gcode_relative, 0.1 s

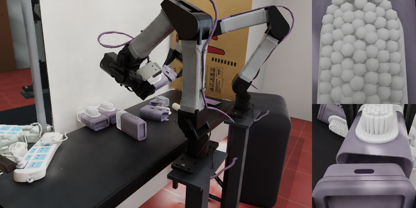R 250 -41 221, 36 70 -62, 88 -3 48, 69. L 304 61 172, 12 -91 -41, -81 15 -56, 72. Camera -272 868 447, 52 -79 -34, -83 -55 0

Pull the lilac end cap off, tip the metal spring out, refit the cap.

T1 G91 G1 X0.7 Y0.9 Z-0.2 A0.0 B0.0 C0.0 S51.7
T2 G91 G1 X0.0 Y0.0 Z0.0 A0.0 B0.0 C0.0 S51.8
